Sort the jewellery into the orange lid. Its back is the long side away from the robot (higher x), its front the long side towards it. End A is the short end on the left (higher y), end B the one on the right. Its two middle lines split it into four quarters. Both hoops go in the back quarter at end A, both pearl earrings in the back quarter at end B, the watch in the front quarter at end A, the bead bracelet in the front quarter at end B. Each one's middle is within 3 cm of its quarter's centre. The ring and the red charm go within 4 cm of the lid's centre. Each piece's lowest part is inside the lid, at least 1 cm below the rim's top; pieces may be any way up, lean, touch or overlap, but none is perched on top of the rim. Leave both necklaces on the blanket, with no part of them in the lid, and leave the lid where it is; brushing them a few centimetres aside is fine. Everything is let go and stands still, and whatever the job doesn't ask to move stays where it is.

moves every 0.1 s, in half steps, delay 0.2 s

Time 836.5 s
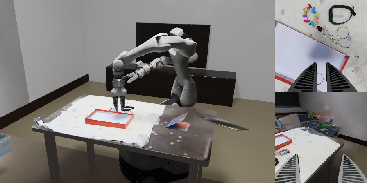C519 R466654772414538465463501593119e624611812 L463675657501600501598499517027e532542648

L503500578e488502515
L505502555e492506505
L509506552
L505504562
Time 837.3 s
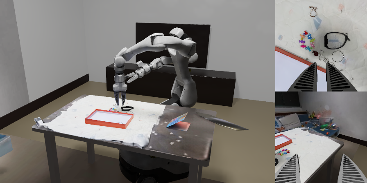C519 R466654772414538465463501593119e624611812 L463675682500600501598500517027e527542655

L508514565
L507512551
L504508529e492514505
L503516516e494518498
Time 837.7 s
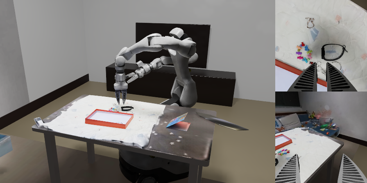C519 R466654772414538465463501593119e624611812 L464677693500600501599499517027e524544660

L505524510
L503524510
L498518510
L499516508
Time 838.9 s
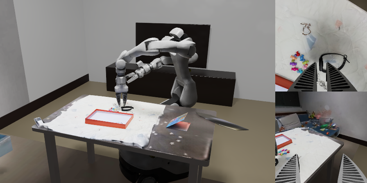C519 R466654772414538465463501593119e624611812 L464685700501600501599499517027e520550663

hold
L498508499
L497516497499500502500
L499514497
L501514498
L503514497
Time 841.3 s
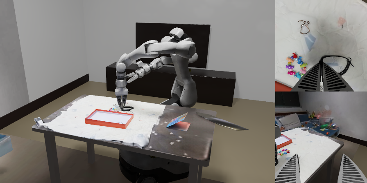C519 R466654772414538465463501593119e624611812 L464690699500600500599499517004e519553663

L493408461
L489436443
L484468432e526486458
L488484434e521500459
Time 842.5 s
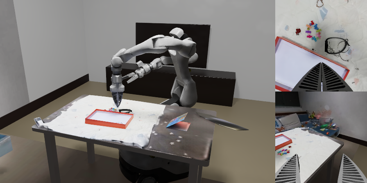C519 R466654772414538465463501593119e624611812 L459673671500600500599500517000e529544651

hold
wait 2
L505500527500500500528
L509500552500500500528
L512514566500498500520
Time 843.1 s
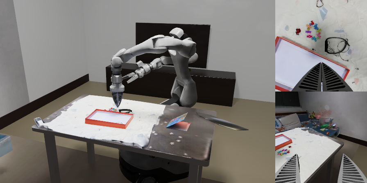C519 R466654772414538465463501593119e624611812 L459673670500600500598500517004e528544651

L512526555
L511530545
L510522536
L508522524
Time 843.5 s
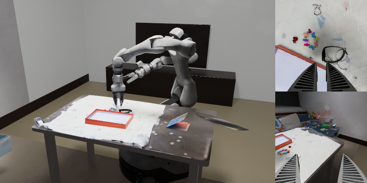C519 R466654772414538465463501593119e624611812 L460676680500600499598500518026e526545654

L505522515
L503522510
L502518507
L501514504
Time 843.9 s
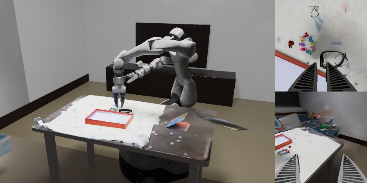C519 R466654772414538465463501593119e624611812 L461680683500600499598500518026e524548655

L501512504
L501514504
L501514504502498501500
L501510504
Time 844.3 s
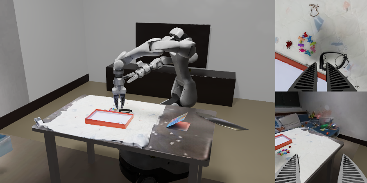C519 R466654772414538465463501593119e624611812 L461683683500600500598500518026e524550655

L501506504
L501502504
L499500504
L499498504
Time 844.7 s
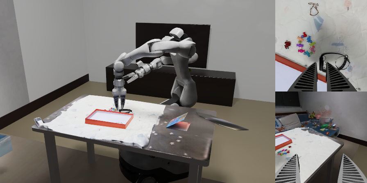C519 R466654772414538465463501593119e624611812 L461685683500600500598500518026e523551655

L501500504
L501500504
hold
hold
hold
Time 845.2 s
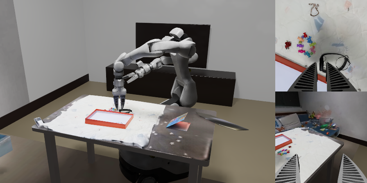C519 R466654772414538465463501593119e624611812 L461685684500600500598500519026e523551655

L501506498
L502512494
L501516496
L499518496
L499518497
L499516497
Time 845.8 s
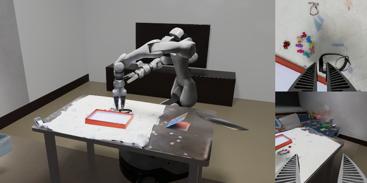C519 R466654772414538465463501593119e624611812 L462686684500600501598500519026e523552654

L499514497
L497514497
L497514497
L497508497500502500474
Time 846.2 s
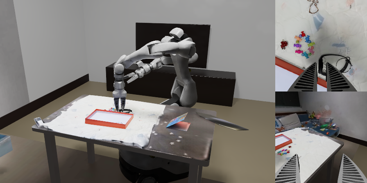C519 R466654772414538465463501593119e624611812 L462689684500600501598500520026e523554654

L497504497500502500474
L497502497498502499491
L499502497498502499495
L499502497500502500495
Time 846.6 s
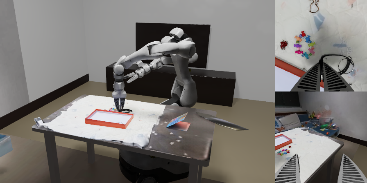C519 R466654772414538465463501593119e624611812 L461690684500600501598500520006e523555655

L501502498500500500495
hold
hold
hold
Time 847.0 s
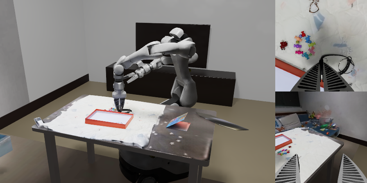C519 R466654772414538465463501593119e624611812 L461690684500600501598500519006e522555655

hold
L501494498
L501488498
L500476500
L500466500
L499474502
L499486502
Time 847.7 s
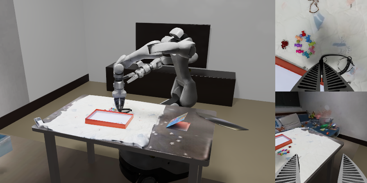C519 R466654772414538465463501593119e624611812 L461688683500600500598500519006e523553655

L501494504
L502496505
L502496507
L500496506
L499496504
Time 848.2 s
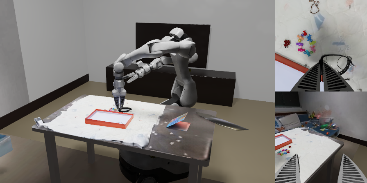C519 R466654772414538465463501593119e624611812 L461686683500600500598500519006e523552655

hold
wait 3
L499470496
L499440491
L491440467
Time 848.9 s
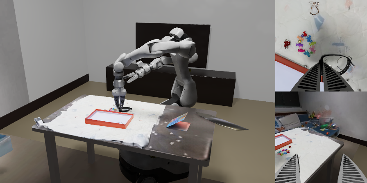C519 R466654772414538465463501593119e624611812 L461685683501600501598499519006e524551654

L486454444
L485466431
L482480427
L481494423
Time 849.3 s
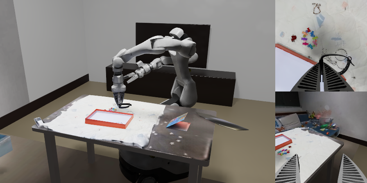C519 R466654772414538465463501593119e624611812 L461675676501600501598499520006e527546652

L485502420
L491502450
L491522456
L492536452
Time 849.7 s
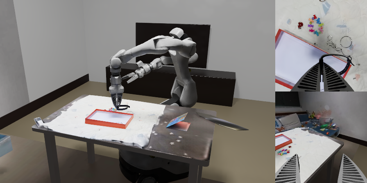C519 R466654772414538465463501593119e624611812 L458673663500600501598499520005e530546648

L495542449
L497534461
L500534477
L502534488
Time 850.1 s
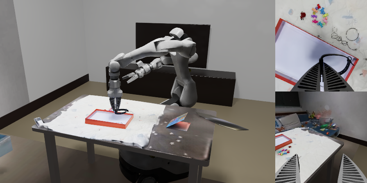C519 R466654772414538465463501593119e624611812 L456678655500600501598500520005e529549647

L501532492
L500528494
L500522494
L498520495
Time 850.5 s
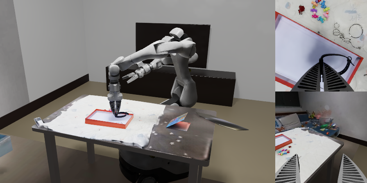C519 R466654772414538465463501593119e624611812 L456683653500600502598499520005e528552647

L498518495
L498514495
L498514495
L498516493
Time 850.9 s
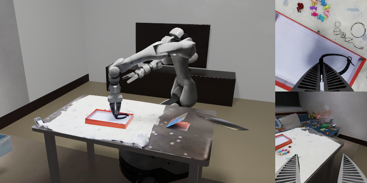C519 R466654772414538465463501593119e624611812 L456686653501600502598499520005e528554647

L499514496e495498509
L499508496497502501514e495496507
L494500500499502502514
L496500501499502502512
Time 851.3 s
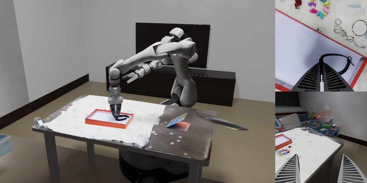C519 R466654772414538465463501593119e624611812 L457688652501600501598499520006e527555647

hold
hold
hold
hold
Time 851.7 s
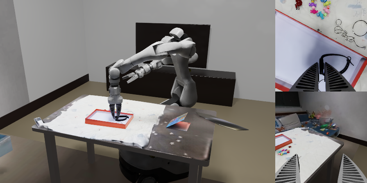C519 R466654772414538465463501593119e624611812 L456688652500600501598500520017e527554648

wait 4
L501470504
L501442509
L506440530500500500513
L510452553500500500513
L515462563501500498508
